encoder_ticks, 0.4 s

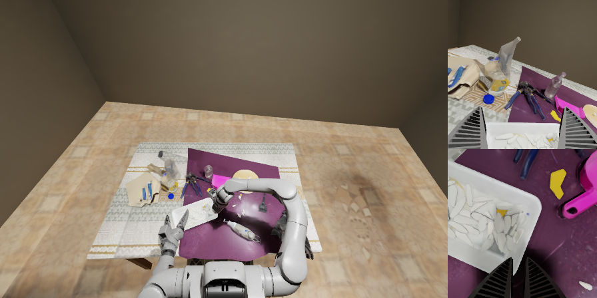R joints 27 -22 -113 -100 141 -46 -45, 432 30 49, 12 12 -99, 69 -72 -1, 18. L joints 141 -18 -9 -167 -17 30 -11, 357 260 183, 93 0 -36, 13 -94 32, 119. Camera -61 26 1289, 64 -3 -77, -1 -100 3
2352,1793,758,911,3653,1527,1540,18,3649,1847,1949,153,1860,2389,1925,119

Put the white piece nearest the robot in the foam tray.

2372,1705,736,853,3650,1514,1540,20,3649,1847,1949,153,1860,2389,1925,119
